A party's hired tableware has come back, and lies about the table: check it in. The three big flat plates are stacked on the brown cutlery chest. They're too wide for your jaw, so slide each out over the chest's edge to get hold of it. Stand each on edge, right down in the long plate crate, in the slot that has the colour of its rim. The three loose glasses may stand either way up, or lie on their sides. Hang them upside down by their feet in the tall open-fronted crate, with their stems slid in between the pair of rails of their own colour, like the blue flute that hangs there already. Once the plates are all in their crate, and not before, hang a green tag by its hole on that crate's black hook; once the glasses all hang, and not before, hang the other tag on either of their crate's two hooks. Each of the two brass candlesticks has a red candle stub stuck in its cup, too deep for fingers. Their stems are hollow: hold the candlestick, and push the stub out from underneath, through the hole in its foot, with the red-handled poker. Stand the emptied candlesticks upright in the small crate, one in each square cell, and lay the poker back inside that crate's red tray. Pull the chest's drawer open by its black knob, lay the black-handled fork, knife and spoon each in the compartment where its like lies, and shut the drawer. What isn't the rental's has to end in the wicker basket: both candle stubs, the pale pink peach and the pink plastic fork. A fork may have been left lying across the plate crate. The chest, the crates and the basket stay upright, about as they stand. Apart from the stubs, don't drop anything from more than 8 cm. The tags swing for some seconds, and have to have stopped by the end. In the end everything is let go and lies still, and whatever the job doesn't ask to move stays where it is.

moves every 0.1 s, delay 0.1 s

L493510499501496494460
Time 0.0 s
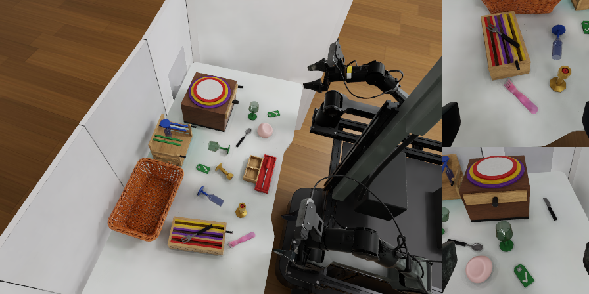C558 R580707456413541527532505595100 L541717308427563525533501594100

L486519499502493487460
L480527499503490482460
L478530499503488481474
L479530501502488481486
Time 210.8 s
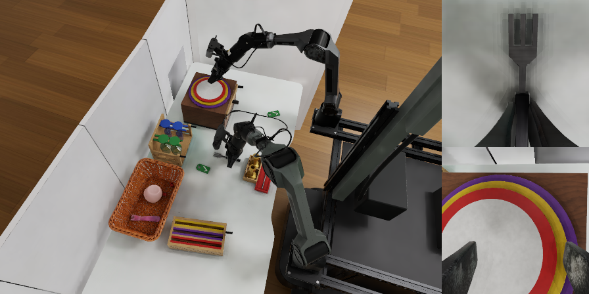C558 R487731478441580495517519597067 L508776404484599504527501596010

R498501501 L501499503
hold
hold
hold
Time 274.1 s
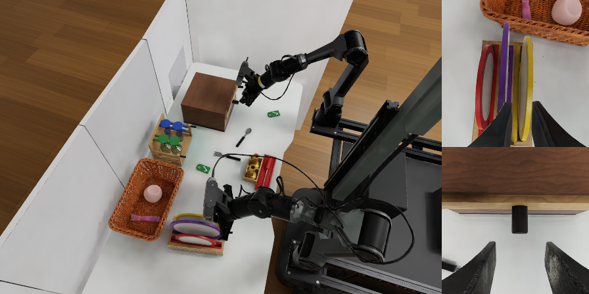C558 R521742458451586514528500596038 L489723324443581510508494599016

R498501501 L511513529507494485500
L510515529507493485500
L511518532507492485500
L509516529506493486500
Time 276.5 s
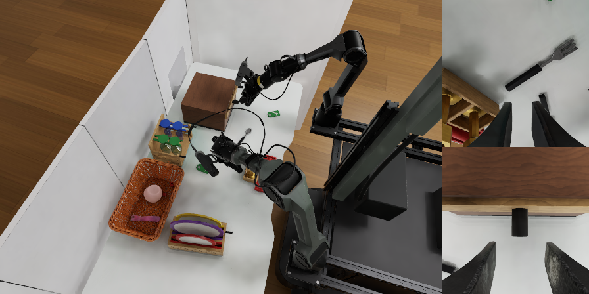C558 R520742458452586514527499596038 L507753392514592537437480575016

L518514538504492485500
L519514538505492485500
L518514538505492485500
L517513536504492485500
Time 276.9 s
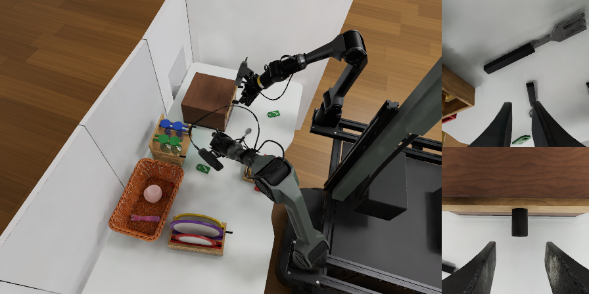C558 R520742458452586514527499596038 L511759405523587543427486567016

L514508526503494489500
L513506521502495491500
L512505518502496492500
L511505518502496492500
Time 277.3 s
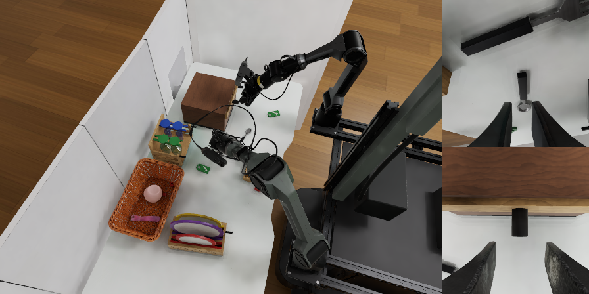C558 R520742458452586514527499596038 L514762413529583548421492561016

L511505516502497493500
L510504513502498493500
L510503511502498494500
L509502510501498495500
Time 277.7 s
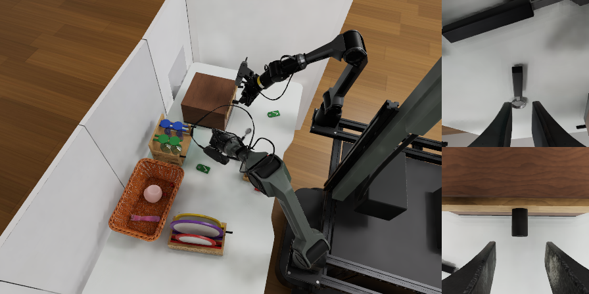C558 R520742458452586514527499596038 L515764418532580551418496557016

L509502510501499495500
L508502510501499496500
L508502508501499496500
L508501505500499496500
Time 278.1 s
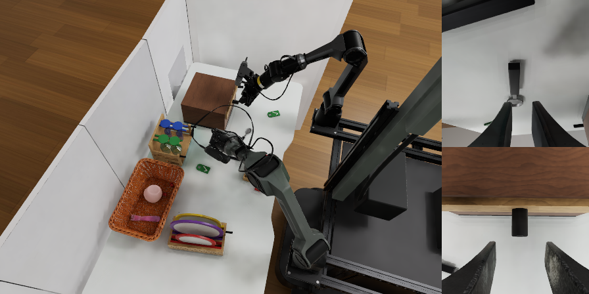C558 R520742458452586514527499596038 L516765420533578553417498556016

L507500503
L506499502
L506499502
L506499502
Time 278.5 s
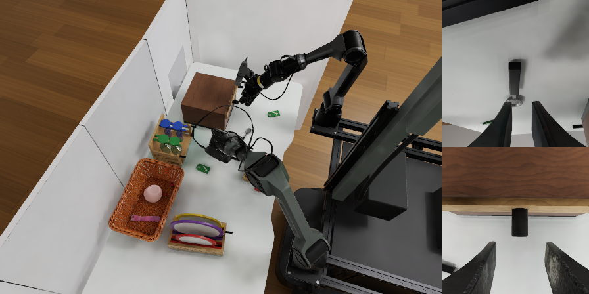C558 R520742458452586514527499596038 L516766421533578553416499554016

L506499501
L506499501
L504500500
hold
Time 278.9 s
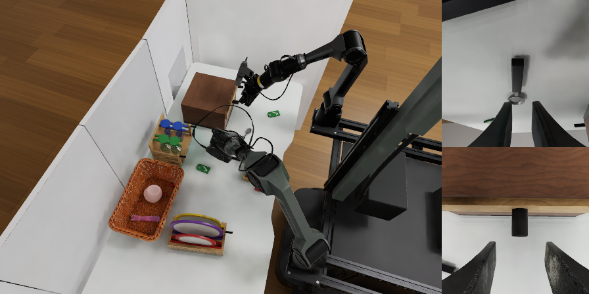C558 R520742458452586514527499596038 L517765422535577553416500555016

hold
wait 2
R495507502
R492513504
R490516505
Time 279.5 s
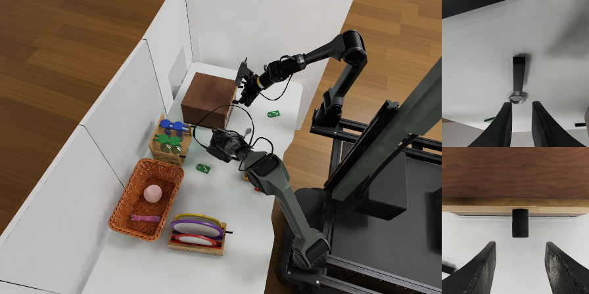C558 R519743458452586514527499596038 L518765422535577553416500555016

R493511505
R494509505
R495508504
R495508504
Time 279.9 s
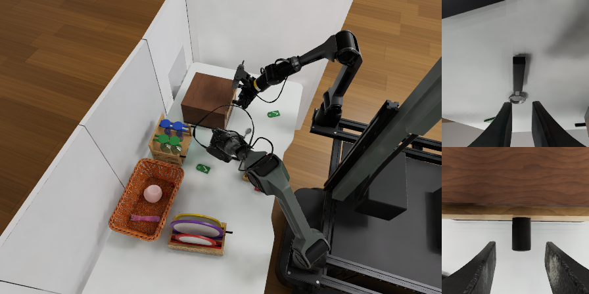C558 R517747459452586514527499596038 L518765422535577553416500555016

R495508504
R495508504
R495507504
R495506503
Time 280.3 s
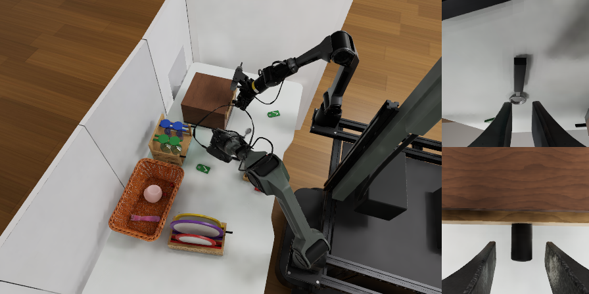C558 R516750460452587514527499596038 L518766422535577553416500555016

R496503503
R497501503
R499499502
R499499502
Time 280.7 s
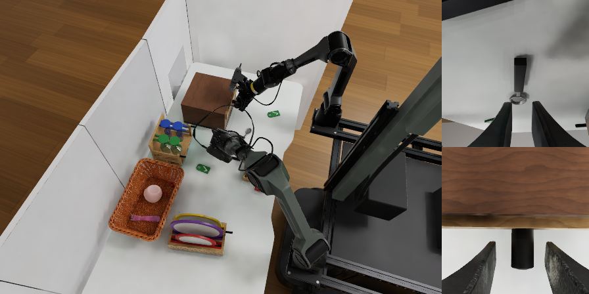C558 R515752460452587514527500596038 L518766422535577553416500555016

R499499502
R499499502
R500499502
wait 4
R500500500499500500463 L499499500500500500514
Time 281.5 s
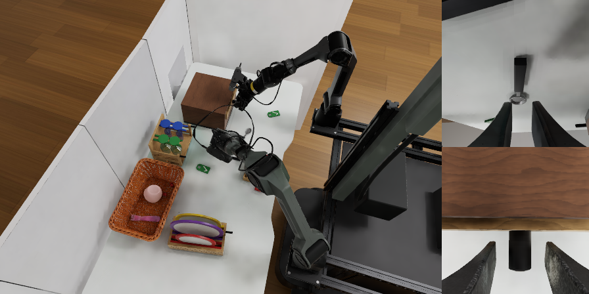C558 R515752460452586514527499596038 L518766422535577553416500555016

R500500500499500500463 L499500500500500500514
R500500500499500500477 L500500500500500500507
R500500501500501500485
R500500501500501500485
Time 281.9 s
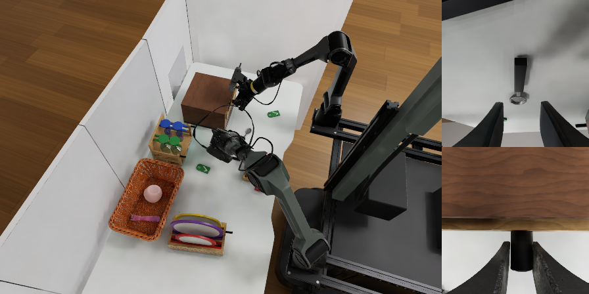C558 R515752460451586514527500596016 L518766422535577553416500555030

R500500501500501500485
hold
hold
hold
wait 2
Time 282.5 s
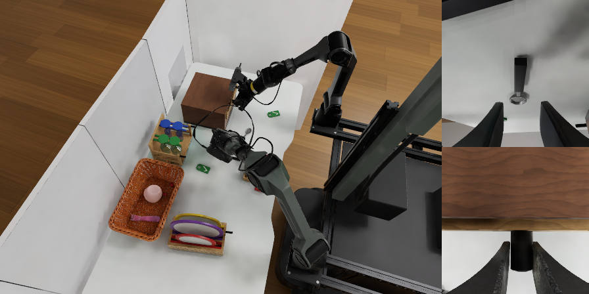C558 R515752460451586514527500596016 L518766422535577553416500555030

hold
R509500497
R518500493
R526501491
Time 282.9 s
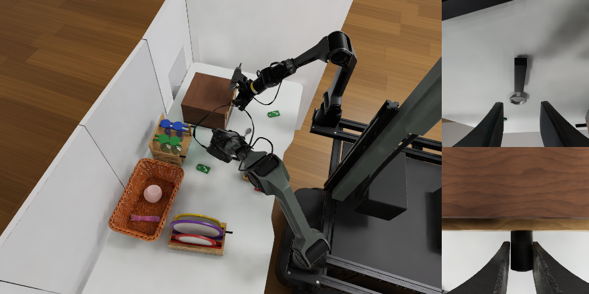C558 R515752460451586514527500596016 L518766422535577553416500555030

R531501490
R532501489
R532501489
R532501490
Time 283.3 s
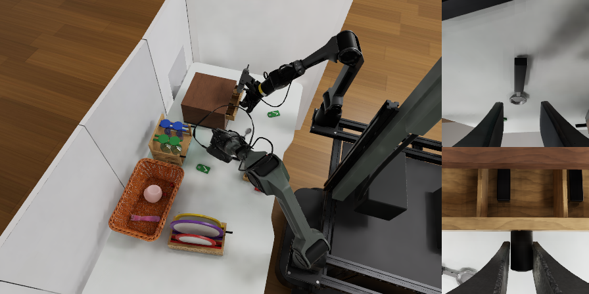C558 R523752458451586515528499596016 L518766422535577553416500555030

R532501490499499499490
R532501490
R532501490
R532501490
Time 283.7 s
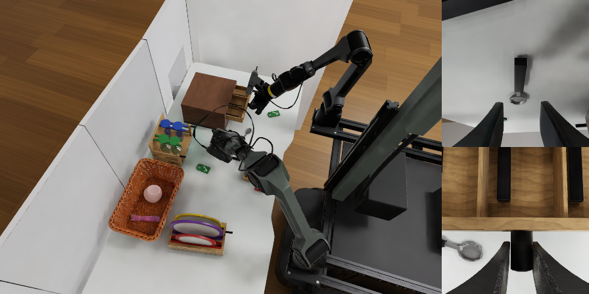C558 R532752455451586514527500596016 L518766422535577553416500555030

R532501490
R530501491
R527501492
R523501493
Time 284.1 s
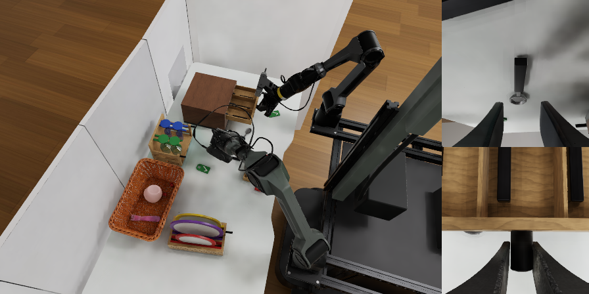C558 R541752452451586514527500596016 L518766422535577553416500555030

R516501495
R514500496
R513501496
R514501496
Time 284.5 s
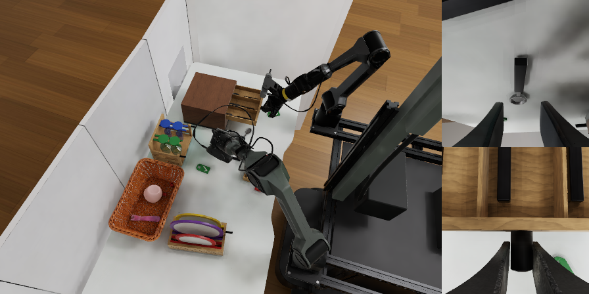C558 R545752451451586514527500596016 L518766422535577553416500555030

R513501496
R514501496
R514501496
R511500498
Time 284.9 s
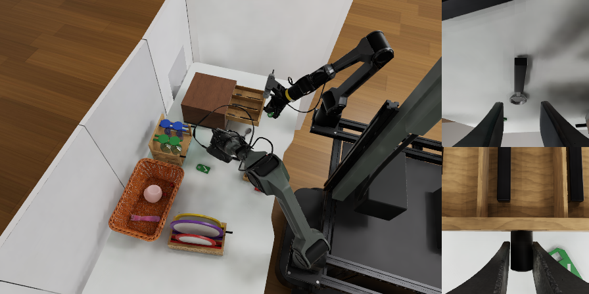C558 R548752450451586514527500596016 L518766422535577553416500555030

R508500499
R505500499
R504500499
R505500499
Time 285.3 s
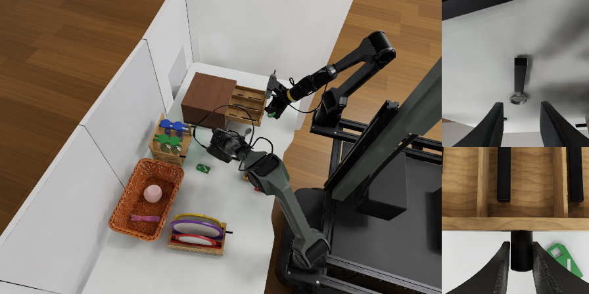C558 R549752450451586514527500596016 L518766422535577553416500555030

R504500499
R503500499
hold
hold
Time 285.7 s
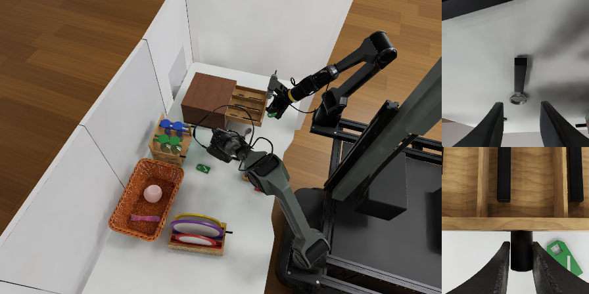C558 R551752450451586514527500596016 L518766422535577553416500555030

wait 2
R499500500500500500521 L502506505
R499500500500500500521 L505512509
R499500500500500500517 L507518513
L508519516
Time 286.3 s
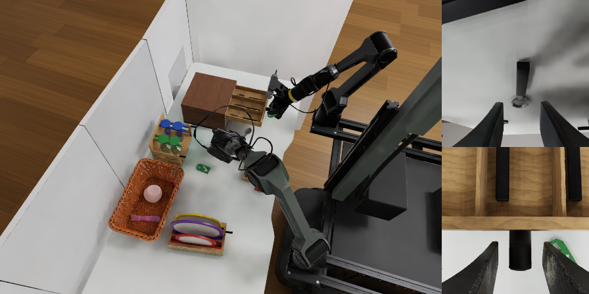C558 R551752450452586514527500596035 L519768422536578552417501556030

L508519518
L507518518
R502494499 L504511514
R504489498 L501505509
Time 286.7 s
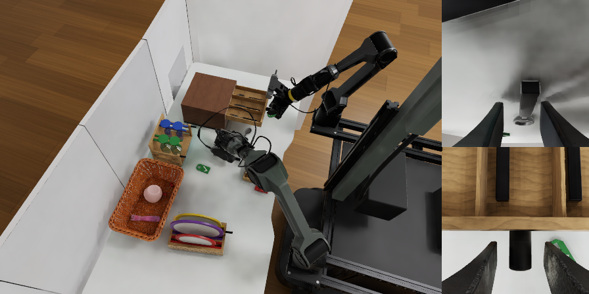C558 R551751450451586514527500596036 L522774426536578552417501556030

R506487498 L499503505
R506488498 L499503503
R505490499 L499503503
R505491499 L499503503
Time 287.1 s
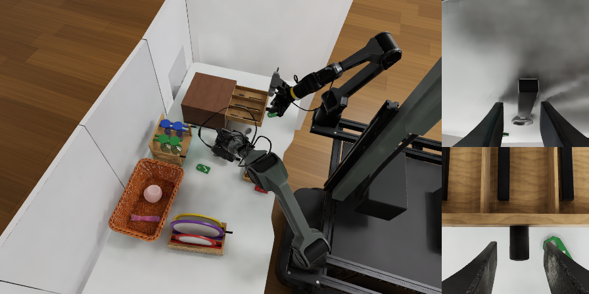C558 R552747450451586514528500596036 L523774427536577552417501556030

R504492499 L499502502
R504492498 L499502501
R504493498 L500502500
R503495499 L500502500
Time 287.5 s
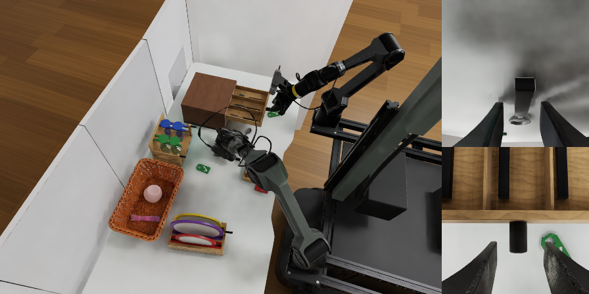C558 R553745449451586514528500596036 L522774428536577553417501555030

R502498499 L500502500
L500502500
L500502499
L500502499
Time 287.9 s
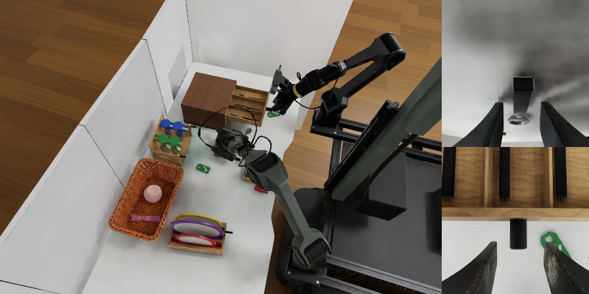C558 R554744449452586514527500596036 L522774428535577553417500555030

L500502499
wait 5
R492490510502501504495 L500501499500500501470
R484481519505502508495 L500501499500500501470
R482478522506502509500 L502501498500501500484
R477479527508500510500 L505501496499502499491
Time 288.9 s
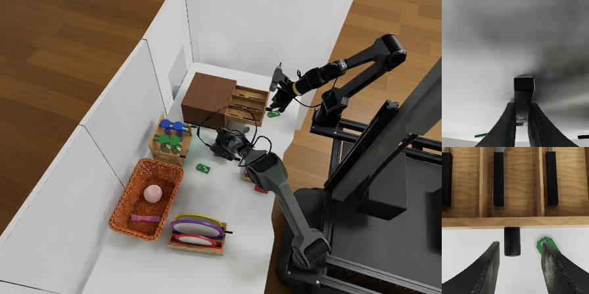C558 R552741452449584517530499595032 L521774429533577554416498554010

R474482531510499510500 L504501496499502499491
R473484533510499510500 L504501497499501499491
R473490535510498510500 L504501497
R473496537509497509500 L504501497
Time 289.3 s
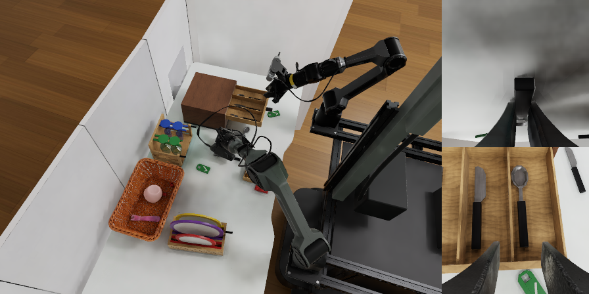C558 R544735462439576525533496594032 L521774429533577554416498554010

R473499538509497508500 L503501497
R476503538507495506500 L503501498
R477504538506494506500 L502501499
R478503537505493506500 L502501499
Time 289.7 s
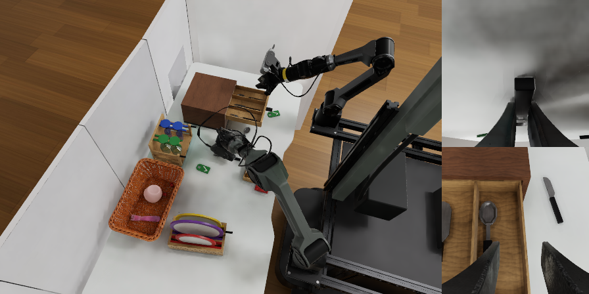C558 R537735475434569530533491594032 L521774429533577554416499554010

R480506537503492505500 L498491499500499499491
R482509537501491503500 L494481498500497499491
R484512535499491502500 L491473498500496500491
R486519533499491502500 L480470499502491501491
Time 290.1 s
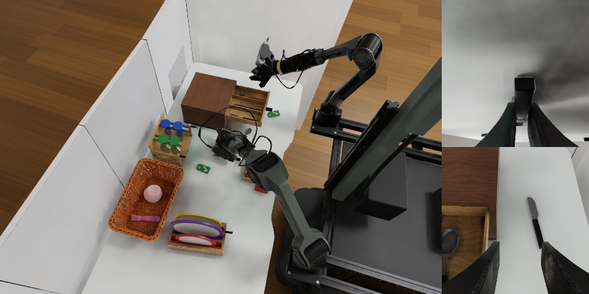C558 R531737488429564528528489595032 L523774427536578552416502555010

R487524531498490502500 L468468502505485502491
R489527530498491501500 L462467505507482503491
R490531526497492501500 L456474506507480504491
R492535521497492501500 L454480507508479504491
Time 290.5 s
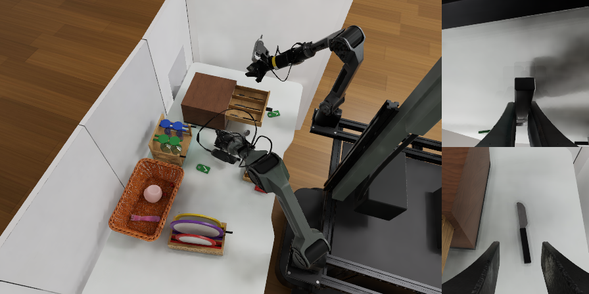C558 R527744500426563521521493597032 L520772423533579552412506547010

R493533515497492501500 L458483507508481504491
R495531510497494501500 L466490508507485504491
R495527506498495501500 L473494510507489504491
R497525503498496501500 L477496511507492504491
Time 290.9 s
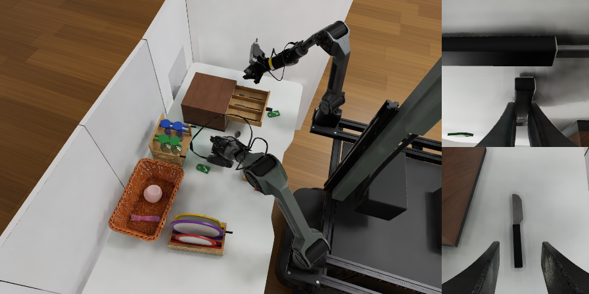C558 R525754505425564514515496599032 L513774422524578557406505533010

R497520503498498501500 L479498510506493504491
R498516503 L480498508504494504491
R499513503498499502500 L481497506503495504491
R499512502 L482497505503495504491
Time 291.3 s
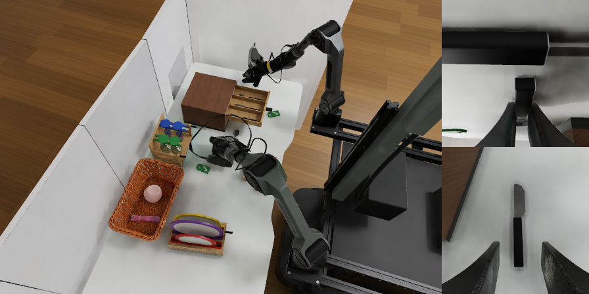C558 R525761506425565511512497599032 L512774423523576560405504531010

R499511501 L482497505503495504491
R499511501 L482497505503495504491
R499510501499499501500 L482497505503495504491
R500510501 L485497505502496503491
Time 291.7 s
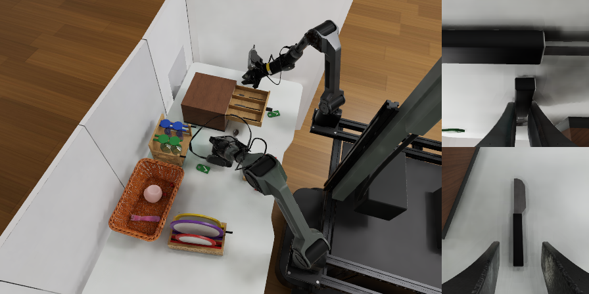C558 R524764506424565510512498599032 L511774424522576561405503530010

R500507501 L489498504502498503491
R500505500 L492498502
R500503500 L495498501
L497498501
